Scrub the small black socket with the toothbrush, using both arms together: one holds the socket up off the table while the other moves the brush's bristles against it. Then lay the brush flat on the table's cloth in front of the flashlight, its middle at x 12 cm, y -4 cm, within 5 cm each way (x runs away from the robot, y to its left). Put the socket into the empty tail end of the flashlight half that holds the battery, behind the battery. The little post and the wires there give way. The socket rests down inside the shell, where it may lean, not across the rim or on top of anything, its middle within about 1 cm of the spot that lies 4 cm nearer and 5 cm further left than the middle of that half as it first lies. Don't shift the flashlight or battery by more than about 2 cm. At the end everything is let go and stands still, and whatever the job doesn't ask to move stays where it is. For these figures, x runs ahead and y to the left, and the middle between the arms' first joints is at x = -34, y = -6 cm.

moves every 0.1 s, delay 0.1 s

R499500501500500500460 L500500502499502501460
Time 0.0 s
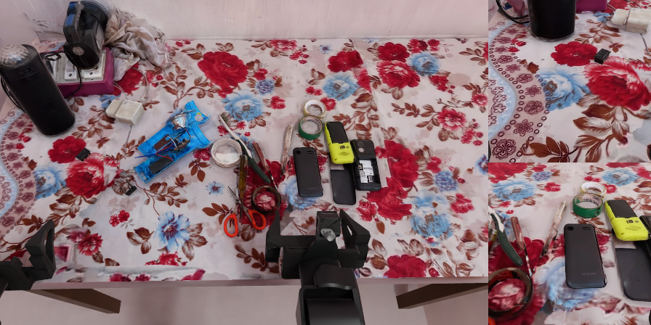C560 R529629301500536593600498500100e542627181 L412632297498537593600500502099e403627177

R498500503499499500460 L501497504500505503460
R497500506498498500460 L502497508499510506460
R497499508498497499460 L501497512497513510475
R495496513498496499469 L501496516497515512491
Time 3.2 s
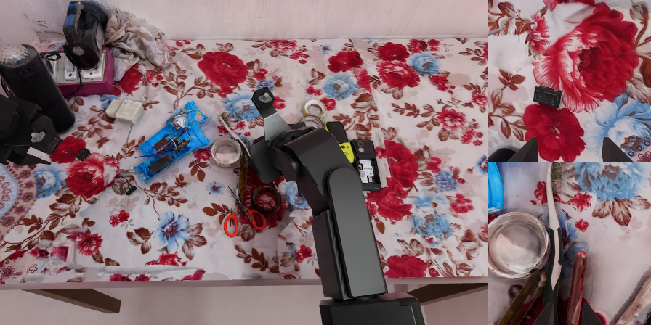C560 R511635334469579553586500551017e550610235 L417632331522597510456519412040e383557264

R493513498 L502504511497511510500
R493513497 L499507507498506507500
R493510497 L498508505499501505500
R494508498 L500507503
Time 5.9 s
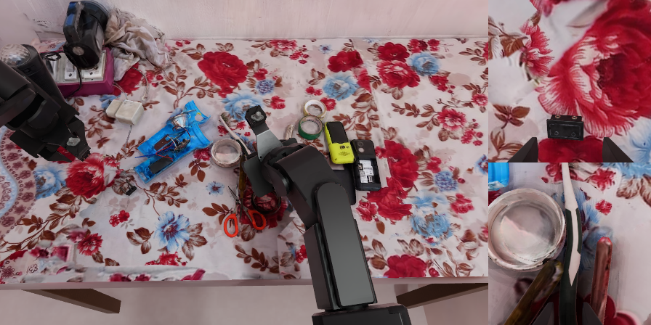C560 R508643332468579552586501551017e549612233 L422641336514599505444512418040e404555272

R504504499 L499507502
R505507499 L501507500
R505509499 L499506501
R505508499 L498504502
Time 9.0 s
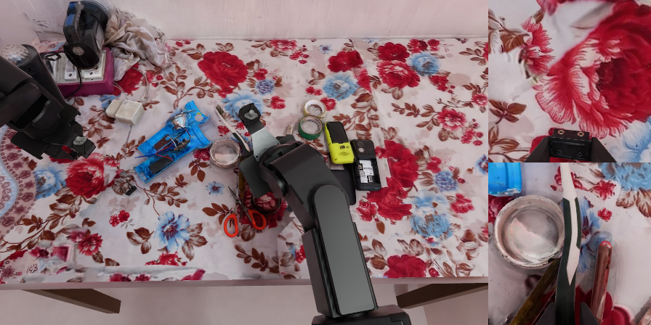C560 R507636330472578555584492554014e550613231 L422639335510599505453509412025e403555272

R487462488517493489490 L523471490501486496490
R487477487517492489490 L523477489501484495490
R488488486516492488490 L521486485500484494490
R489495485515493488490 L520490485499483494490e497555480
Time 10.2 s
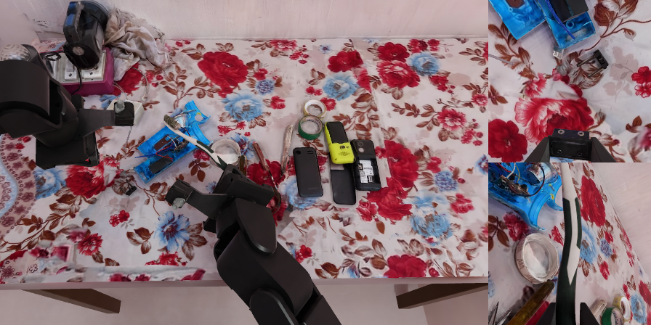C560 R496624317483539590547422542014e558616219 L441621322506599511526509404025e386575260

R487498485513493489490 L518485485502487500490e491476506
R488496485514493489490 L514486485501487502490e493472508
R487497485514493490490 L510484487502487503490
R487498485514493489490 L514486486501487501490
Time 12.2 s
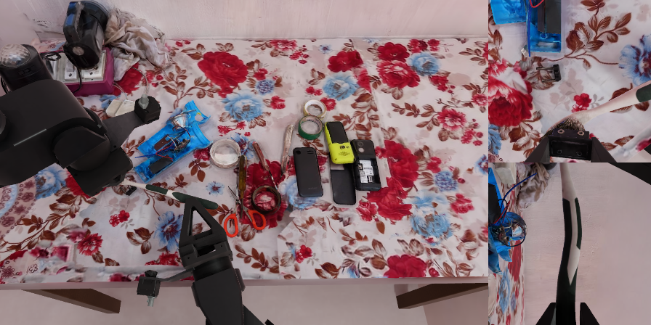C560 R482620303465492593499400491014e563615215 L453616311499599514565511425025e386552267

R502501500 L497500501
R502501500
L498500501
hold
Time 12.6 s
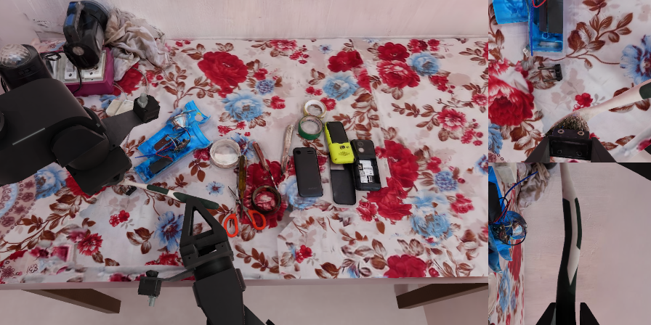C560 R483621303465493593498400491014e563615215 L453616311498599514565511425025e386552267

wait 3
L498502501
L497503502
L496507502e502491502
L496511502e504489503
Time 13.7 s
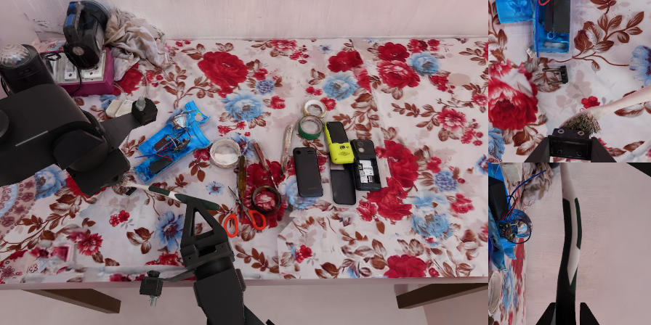C560 R482622303465494594497400492014e563615215 L451618312498599515565512425025e387548268

R512494495 L501503499e505488503
R517496495
R504495498 L503498501
R488493503 L503501498
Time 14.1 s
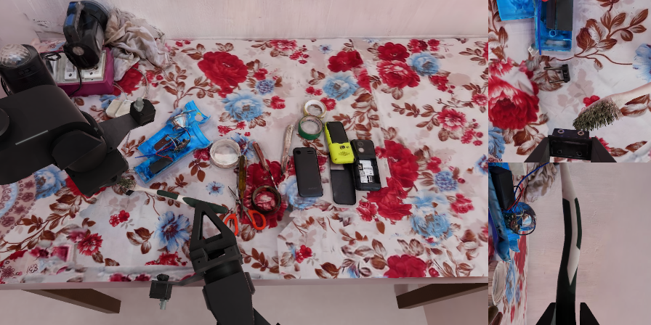C560 R487624302465495594495400492014e565614214 L450619313498599514565512425025e387545268

R478490506501500503490 L503501499
R473491507500500503490 Le504490502
R487490504 Le505488503
R504494499 L499498501
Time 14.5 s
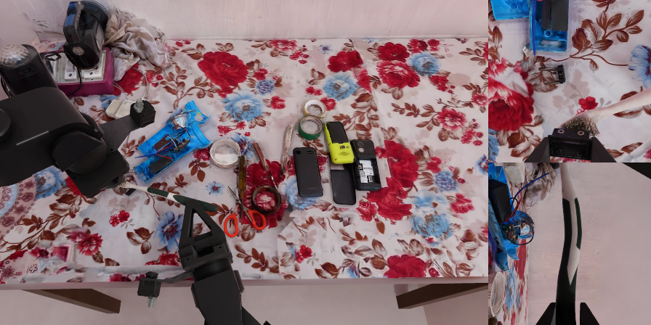C560 R481622303466495594497400493014e563615214 L450620312498599513566511426025e387545269

R513495496 L503498501
R519496495 L503500499
R504495498
R488492503501500503490
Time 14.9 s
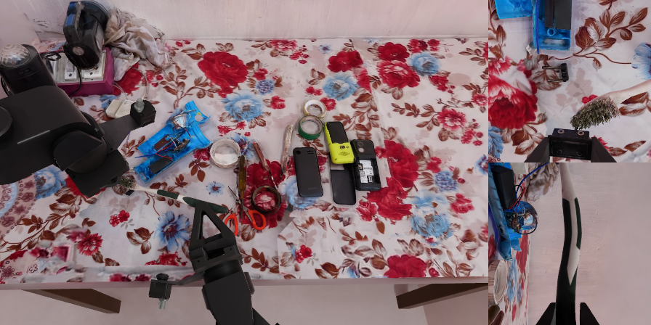C560 R487624302466495594494400493014e565614214 L450619312498599514566512425025e388543269

R478491506501499503490 Le504491502
R473491507501499503490 Le504491502
R489492504
R504495499
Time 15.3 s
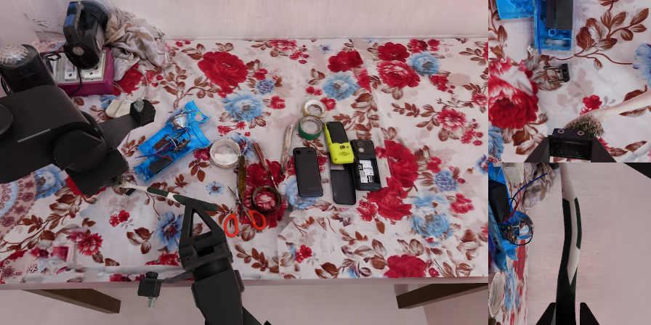C560 R482622303466494594497400492014e563615214 L450619312498599514566512426025e389541269

R513497495
R518497494
R504496498
R488491504501500503490
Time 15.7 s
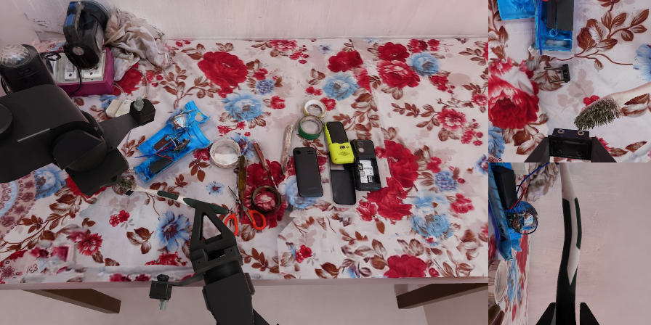C560 R487624302466495594494400493014e565614213 L450619313498599514566512426025e389541269

R478490507501499503490
R473490508501499503490 Le503494501
R488491504 Le503494501
R504495498 L499498502
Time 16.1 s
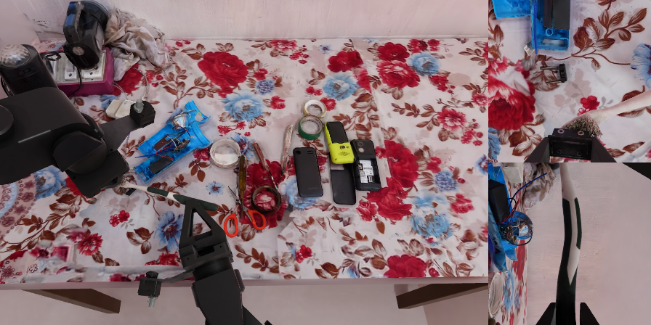C560 R481622303465494594497400492014e563615214 L450620312498599514566512426025e389540269

R513496495
R518497494
R504495498
R488491503501500503490
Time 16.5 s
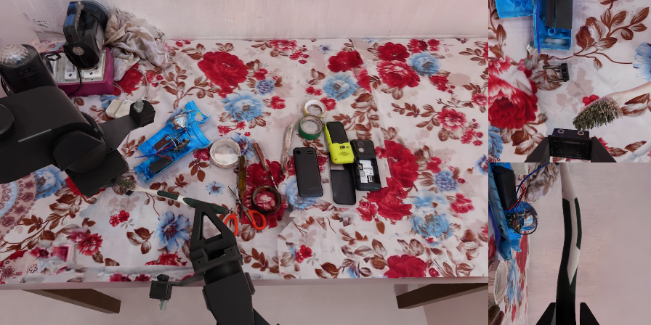C560 R487624302466495594494400493014e565614213 L450620312498599514566512426025e390540270

R478490506501500503490
R473491508501499503490
R487490504502499503490
R504495499
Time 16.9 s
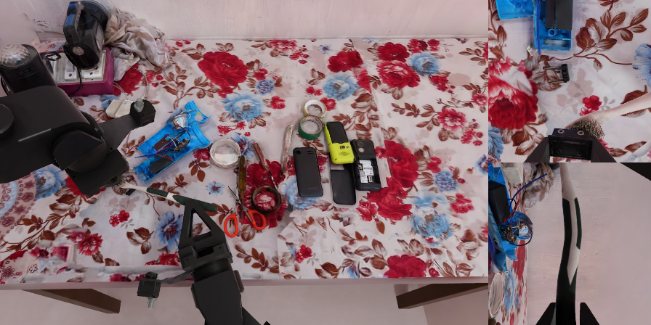C560 R481622303465493594497400492014e563615214 L450619312498599514566512426025e390539270

R512497496
R515497496
R513496497
R505492498
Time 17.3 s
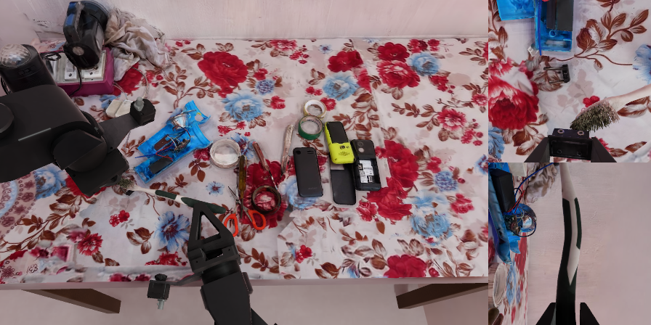C560 R486624302466494594495400492014e565614213 L450619313498599514566512426025e390539270

R497491500
R492492502
R490492503
R489492503 Le502496501
R486493503 Le502496501
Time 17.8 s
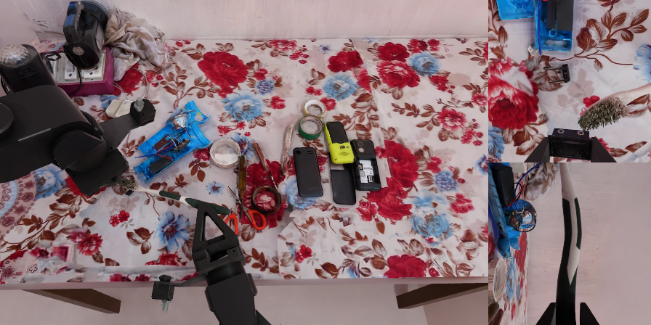C560 R486624302466494594496400492014e566614212 L450620312498599514566512426025e390539270

R488492503
R491491503 L501497501
R493492503 L502498501
R494493503 L502498501
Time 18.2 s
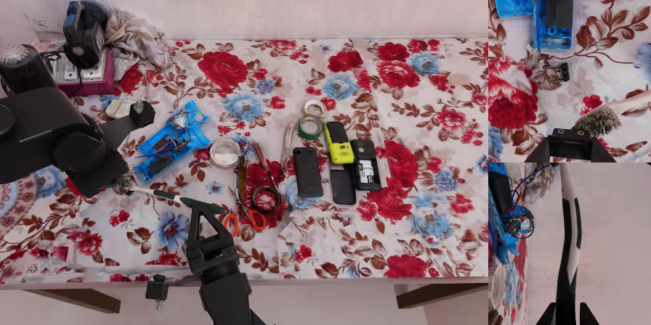C560 R485623302465494594497400492014e564615213 L450620312498599514566512426025e390539270

R494493502 L501498501
R497497500
R497497500
R498499500
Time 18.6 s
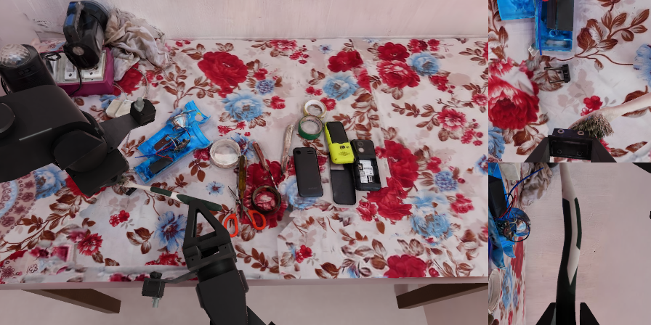C560 R484622302465493594498400492014e563615213 L450619313498599514566512426025e390538270

R498499500
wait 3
R500499500499500500490 L500498500
R500500500 L500495500
R500502499494500502490 L500492503
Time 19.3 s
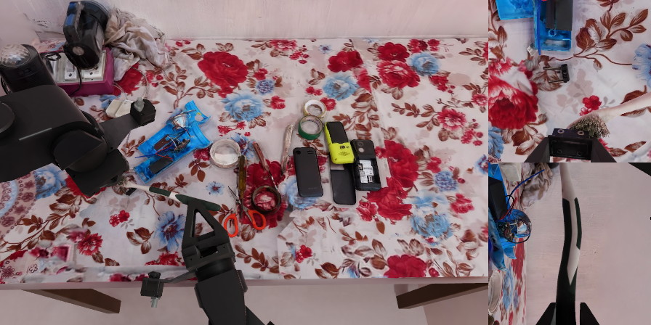C560 R483622303465494594497400492014e563615214 L450619313498599514566512426025e390538270

R499504498490500504490 L500491505500500499490
R498500497487500506490 L500498509498500499490
R499500497484501507490 L500504513498500498490
R500497497485501508490 L501509518498498498490
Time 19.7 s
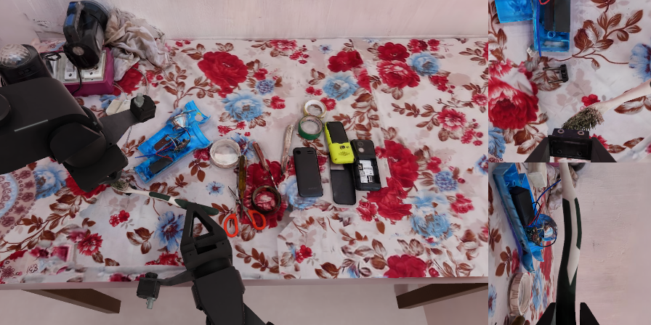C560 R482626302466512593503401513014e563615214 L450618315499599512565510424025e391538270

R498497497484501508490 L502512517498498498490
R499499497484501507490 L503517516497499498490
R498497499485501508490 L502517515496499497490
R499496500485501508490 L500516518497498497490
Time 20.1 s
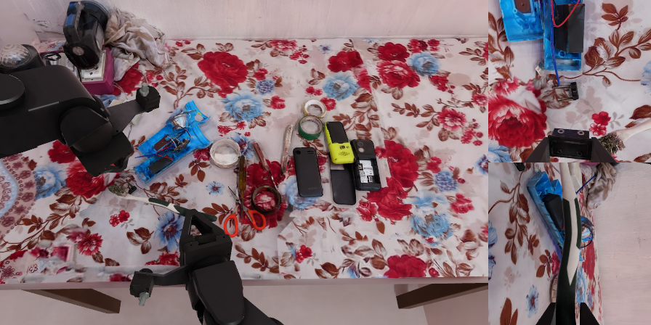C560 R481629300464532588513409539014e562616214 L452622320503600508564505423025e395540272

R500497500485501507490 L499515518498498498490
R500497500485501507490 L500515514498498499490
R500498500484502507490 L502515511498499498490
R500498501484502507490 L502514506
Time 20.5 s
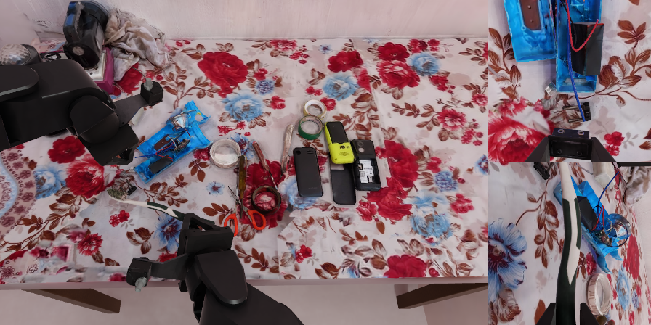C560 R480631299462548579520421558014e561616215 L452626325505600506564502423025e399544273

R500499501485501507490 L500514504
R502501502485501507490 L501513501
R502504501483502507490 L502513500
R504508502482503506490 L502514499
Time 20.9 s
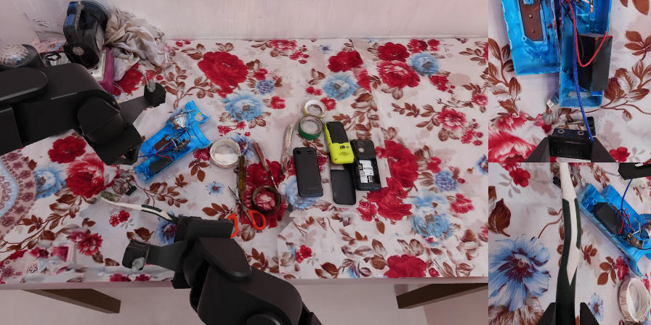C560 R478631297456561565527440575014e558616217 L452630327506600506565500424025e402546273

R503508502482502506490 L501515499
R503508502483502506490 L500515499
R503508503483502506490 L500515499
R502509501482502506490 L501514499
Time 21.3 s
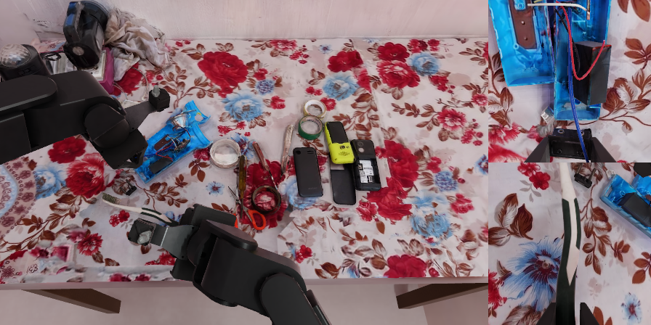C560 R477633296450573546533467588014e554617221 L454634327507600506565499424025e404549273

R503509502482502506490 L500514499
R503510501482501506490 L499511499
R504512501483502505490 L498510498
R504513502488502503490 L498507499e500508499
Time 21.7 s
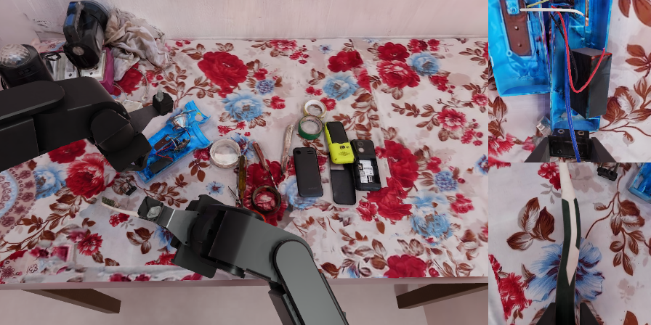C560 R476635295444578528535492593014e552616224 L454636327508600506565499424025e405551273

R503512502493501502490 L498507498
R503511501495501501490 L501506497
R503509501496501501490 L500503499
R502508500 L500502499
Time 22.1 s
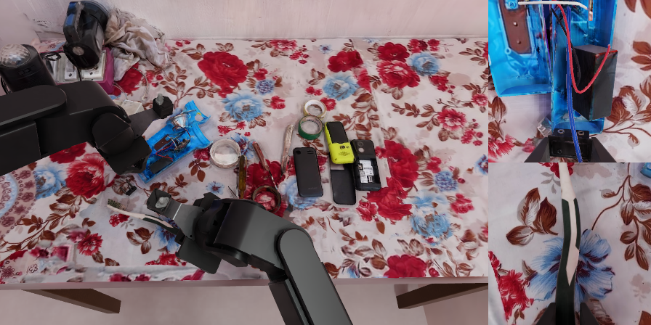C560 R477639295443579523536499593014e551616225 L454638327506600506565500424025e405552273

R502509500 L500502499
R502507500 L500502499
R503506500
R503505499
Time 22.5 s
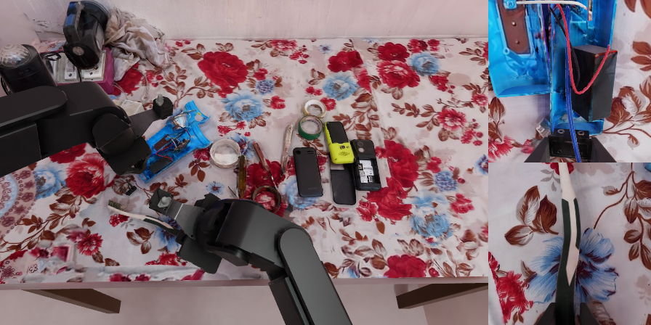C560 R476640295442579522536501593014e551616225 L454638327507600505565500424025e405552273

R503504499
R503504499
R503504499
R502503500
R502502501
hold
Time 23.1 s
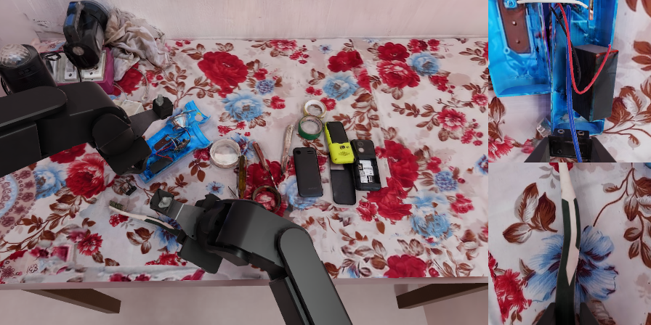C560 R477641296443579522536500593014e551616225 L454638327507600505565500424025e405552273

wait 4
R500501500 L501501500
R500504500 L501503499
R500506499 L502504499
R500508498 L502505499
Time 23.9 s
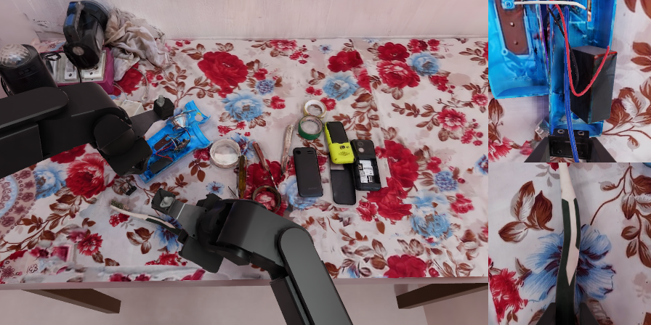C560 R477642296443579522537500593014e551616225 L454639327506600505565500424025e406553273

R499508497 L502504500
R499508497 L501505500
R499506497 L501505500
R498504497 L500506500
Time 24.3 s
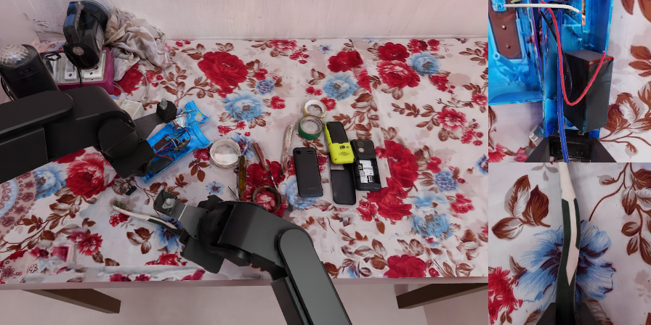C560 R477644296443579523537500593014e551616225 L455641326506600505565500424025e407554273

R498503497 L500506500
R498502497 L499505500
R498502497 L498504500
R498502496500499500516 L498502500
